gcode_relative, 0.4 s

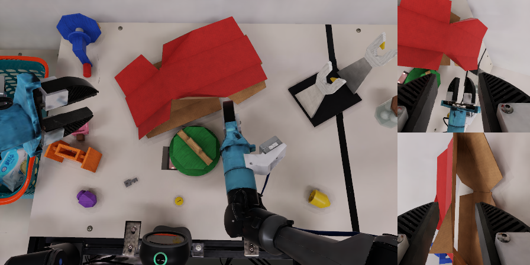R 328 -94 104, 95 7 -29, -27 -19 -94, 40. L 291 172 248, 57 -60 -56, 41 -38 83, 45. Camera 110 -32 700, 27 1 -96, 1 -100 -1

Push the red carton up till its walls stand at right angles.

T1 G91 G1 X0.2 Y-0.5 Z-0.8 A0.1 B0.0 C-0.7 S40.3
T2 G91 G1 X20.3 Y2.5 Z25.3 A-7.7 B1.3 C3.4 S47.3
